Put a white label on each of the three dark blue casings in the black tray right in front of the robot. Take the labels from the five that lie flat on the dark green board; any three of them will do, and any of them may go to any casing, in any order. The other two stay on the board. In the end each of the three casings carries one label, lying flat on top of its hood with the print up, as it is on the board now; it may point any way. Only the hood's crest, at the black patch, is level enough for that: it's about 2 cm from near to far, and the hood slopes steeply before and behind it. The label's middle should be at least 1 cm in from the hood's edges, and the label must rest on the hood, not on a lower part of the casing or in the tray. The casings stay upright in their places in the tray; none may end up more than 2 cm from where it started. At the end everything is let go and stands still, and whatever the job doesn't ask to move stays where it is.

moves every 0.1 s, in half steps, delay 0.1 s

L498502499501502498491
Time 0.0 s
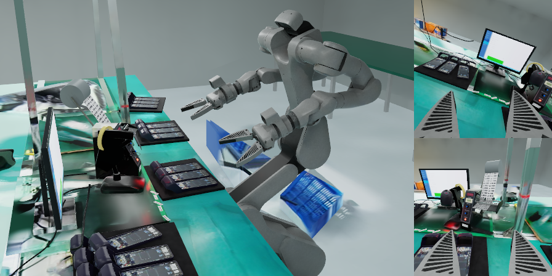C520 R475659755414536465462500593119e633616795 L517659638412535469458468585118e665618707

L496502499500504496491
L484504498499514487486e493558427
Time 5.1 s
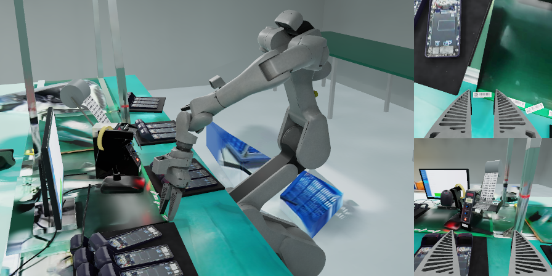C520 R475659755414536465462500593119e633616795 L463711619475595483444500583049e545570618

L500504496e493494508
L497504497e493494508
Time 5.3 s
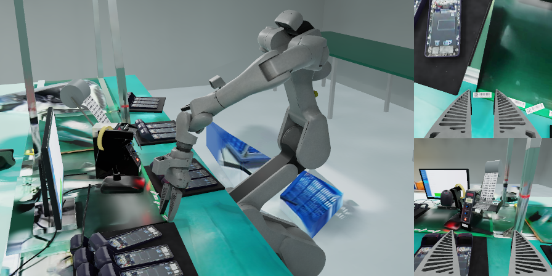C520 R475659755414536465462500593119e633616795 L463711619475595483444500583049e545570618

L500500500
L500500500500500500500
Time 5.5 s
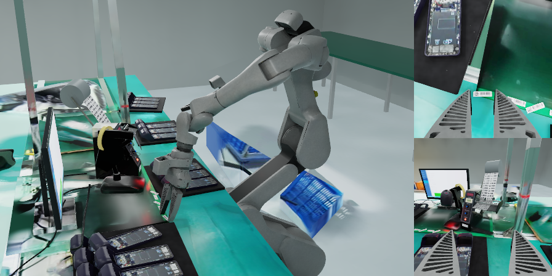C520 R475659755414536465462500593119e633616795 L464711619475595483444500583049e545570619

L501508496
L497504497
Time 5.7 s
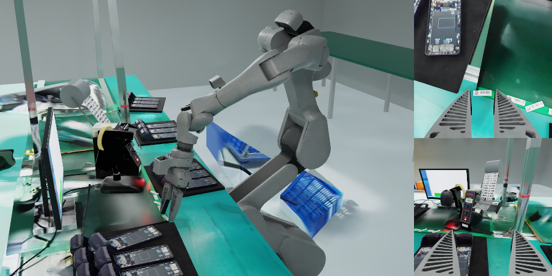C520 R475659755414536465462500593119e633616795 L464711619475595484444500583049e545570618

L496502499499500502485
L496504499499500502485
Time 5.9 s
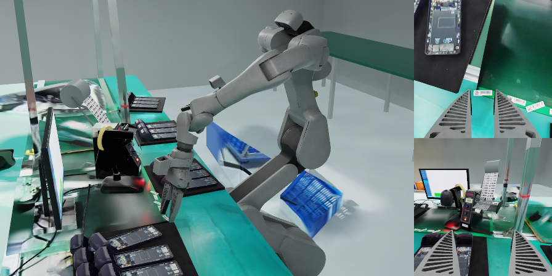C520 R475659755414536465462500593119e633616795 L464711619475595484444499583046e545570618

L500506496498500499492
L500506494
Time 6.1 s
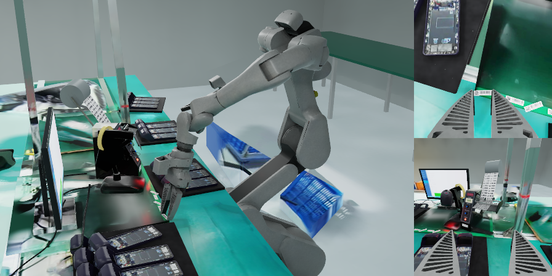C520 R475659755414536465462500593119e633616795 L464711620475595484444499583036e545570618

L500496494
L502488494
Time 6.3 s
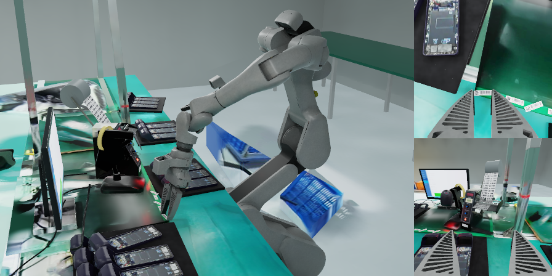C520 R475659755414536465462500593119e633616795 L464711620475595484444500583036e545570619

L507476505
L509468516
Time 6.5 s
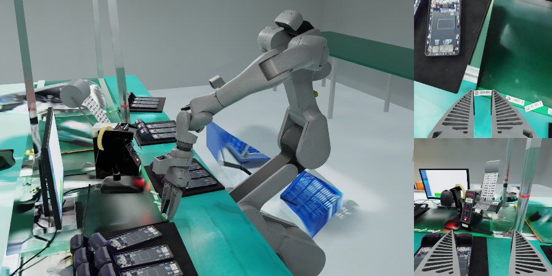C520 R475659755414536465462500593119e633616795 L464710620475596483444500583036e545569618

L503478510
L498488499e501486503
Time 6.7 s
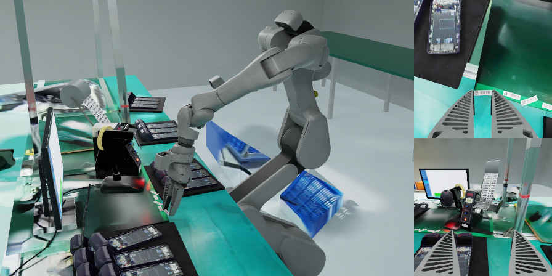C520 R475659755414536465462500593119e633616795 L466707621476596484444500583036e546568618

L497496497e499490504
L492494499
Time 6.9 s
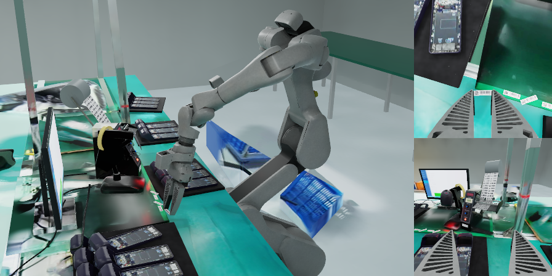C520 R475659755414536465462500593119e633616795 L466707621476596483444500583036e547567618

L494498500
L496498500
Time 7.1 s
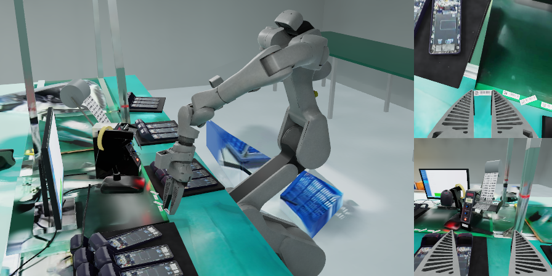C520 R475659755414536465462500593119e633616795 L466707621476596483444500583037e546566618

hold
hold
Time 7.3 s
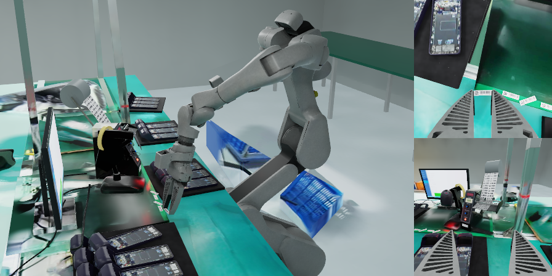C520 R475659755414536465462500593119e633616795 L465707621475595483444500583037e546566618

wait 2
L500494506
L500488513
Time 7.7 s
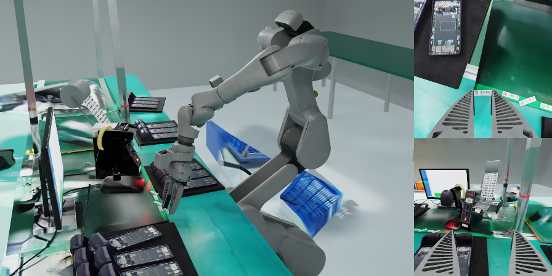C520 R475659755414536465462500593119e633616795 L465706621475595483444500583037e546566618

L497470544499504504500
L496458569498506506500
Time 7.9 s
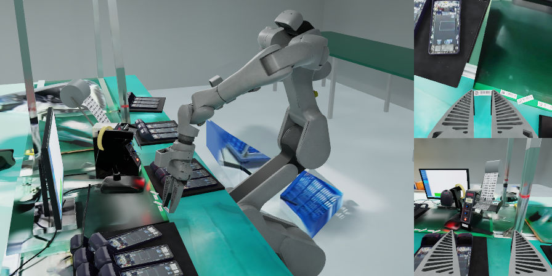C520 R475659755414536465462500593119e633616795 L465706622475595483444500583037e546566618

L495454594497510508500
L495458605495512507500
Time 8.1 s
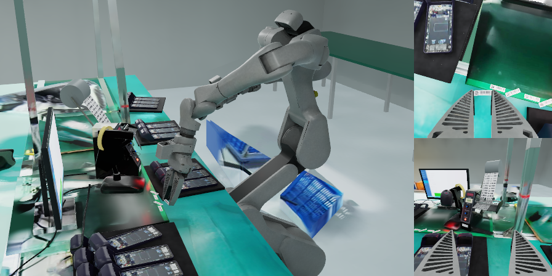C520 R475659755414536465462500593119e633616795 L465701631472595483446500584037e547563618

L494468615495514507500
L494474615497514509500
